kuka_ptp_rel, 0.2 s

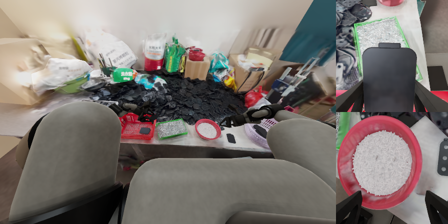R joints 0 80 -6 -112 69 47 -24, 458 -329 154, 33 44 -84, 35 -88 -33, 72. L joints -19 54 -28 -92 18 -8 -71, 494 166 175, -3 -80 -60, -100 4 -1, 54. Torso joints 678. Base. Camera 64 58 677, 70 0 -72, 0 -100 0

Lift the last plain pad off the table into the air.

R: PTP_REL {A1 -5.32, A2 -7.15, A3 -2.46, A4 6.99, A5 -0.32, A6 11.47, A7 8.57}
R: GRIP(72.1)
L: PTP_REL {A1 -2.53, A2 2.93, A3 -1.64, A4 -1.45, A5 -5.63, A6 3.22, A7 0.64}
L: GRIP(43.4)
